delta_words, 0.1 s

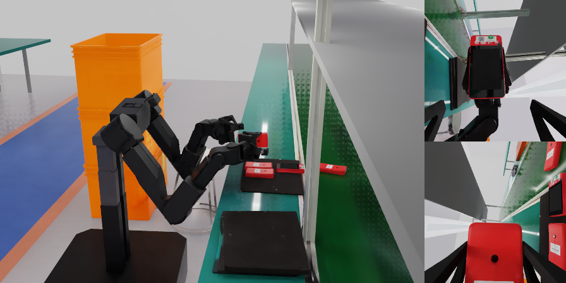R 189 612 1687, 67 -5 74, 10 99 -2, 61. L 100 616 1761, 54 -8 -84, -12 -99 2, 99. Base. Camera 803, 0 34 94, 100 0 0

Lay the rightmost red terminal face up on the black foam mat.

R left 2 up 3 away 3 tipaway 0 close 41 L up 1 tipaway 0 open 1
